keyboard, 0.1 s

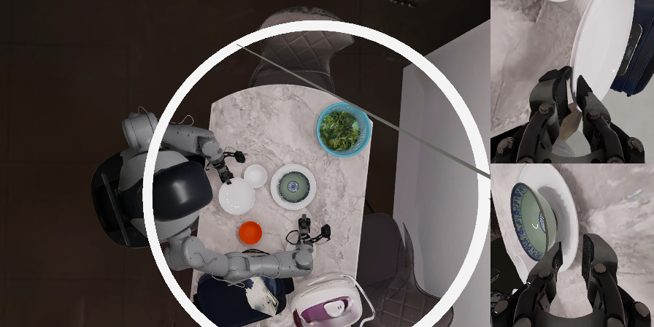R 341 1900 -255, 12 66 74, 21 71 -67, 21. L -24 1883 -83, 36 61 -71, 27 -80 -55, 4. Camera 1975, 3 100 0, 100 -3 0

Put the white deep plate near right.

L> f14 s8 x4
